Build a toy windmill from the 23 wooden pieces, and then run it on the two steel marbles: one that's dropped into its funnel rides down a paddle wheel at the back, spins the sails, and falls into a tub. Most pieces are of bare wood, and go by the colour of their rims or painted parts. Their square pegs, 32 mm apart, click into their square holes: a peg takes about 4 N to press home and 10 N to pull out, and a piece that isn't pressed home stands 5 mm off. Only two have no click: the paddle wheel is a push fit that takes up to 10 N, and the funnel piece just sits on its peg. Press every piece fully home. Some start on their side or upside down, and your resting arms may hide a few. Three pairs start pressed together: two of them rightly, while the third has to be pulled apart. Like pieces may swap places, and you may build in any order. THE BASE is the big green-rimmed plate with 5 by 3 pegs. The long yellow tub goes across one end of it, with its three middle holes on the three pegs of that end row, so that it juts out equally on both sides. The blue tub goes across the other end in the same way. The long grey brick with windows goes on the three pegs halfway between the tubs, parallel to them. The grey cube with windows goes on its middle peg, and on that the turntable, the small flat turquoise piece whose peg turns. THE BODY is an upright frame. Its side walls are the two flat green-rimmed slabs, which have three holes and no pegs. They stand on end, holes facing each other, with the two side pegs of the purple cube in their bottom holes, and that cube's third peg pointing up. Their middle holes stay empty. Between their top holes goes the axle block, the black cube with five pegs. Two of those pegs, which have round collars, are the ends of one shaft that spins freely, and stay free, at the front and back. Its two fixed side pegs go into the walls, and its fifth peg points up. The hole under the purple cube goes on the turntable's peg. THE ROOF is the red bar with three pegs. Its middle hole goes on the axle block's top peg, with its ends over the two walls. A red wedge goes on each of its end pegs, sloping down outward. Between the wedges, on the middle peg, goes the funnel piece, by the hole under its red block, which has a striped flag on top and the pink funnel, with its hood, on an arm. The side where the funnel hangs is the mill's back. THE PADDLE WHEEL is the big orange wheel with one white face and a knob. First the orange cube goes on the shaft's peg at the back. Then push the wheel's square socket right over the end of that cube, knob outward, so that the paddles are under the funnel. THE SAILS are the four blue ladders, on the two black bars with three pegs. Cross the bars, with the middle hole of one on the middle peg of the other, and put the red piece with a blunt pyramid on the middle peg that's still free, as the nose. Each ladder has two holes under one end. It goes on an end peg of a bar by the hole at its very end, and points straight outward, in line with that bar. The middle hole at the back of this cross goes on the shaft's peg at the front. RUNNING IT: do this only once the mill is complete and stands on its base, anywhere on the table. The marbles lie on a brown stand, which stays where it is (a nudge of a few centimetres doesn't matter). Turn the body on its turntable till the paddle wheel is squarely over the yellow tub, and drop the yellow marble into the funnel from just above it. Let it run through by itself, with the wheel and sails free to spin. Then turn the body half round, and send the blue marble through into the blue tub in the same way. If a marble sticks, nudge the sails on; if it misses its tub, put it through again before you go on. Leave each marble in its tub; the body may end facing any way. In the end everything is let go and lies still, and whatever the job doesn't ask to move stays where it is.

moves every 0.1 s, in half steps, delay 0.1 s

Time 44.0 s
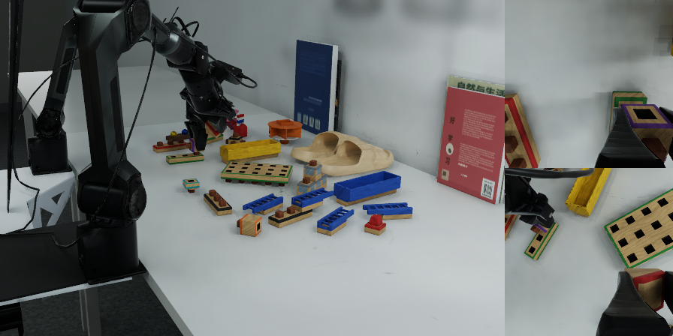C518 R481581565521577561577525442031 L466607620498600500534501406031

L500504500
L500504500
L498504499
L498504499
L498504499
L497504501
L497504501
L498494499
L498484499
L497482501
L497480501
L497482501
L497486501
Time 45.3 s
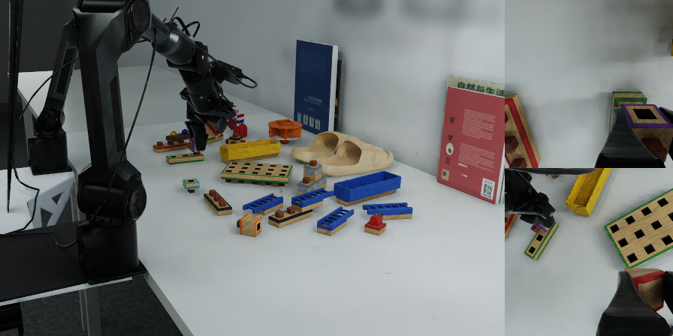C518 R481581565521577561577525442031 L467607620497600500534501406031

L497488501
L497490501
L496490500
L496490500
L497490501
L497490501
L497488501
L497490501
L497490501
L497490501
L500492500
L500492500
L500492500
L500492500
L500494500
hold
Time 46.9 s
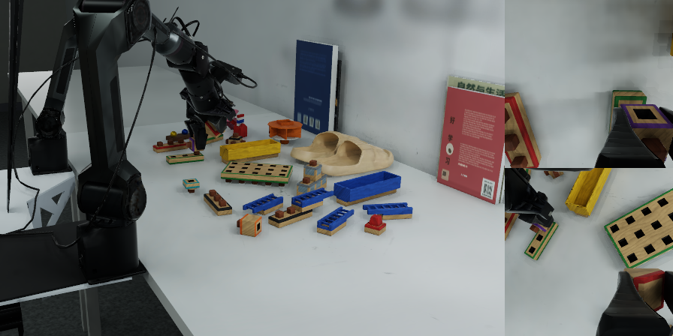C518 R481581565521577561577525442031 L466606620497600500534501406031

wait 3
L499500502
L498498504
L498500504
L499502502
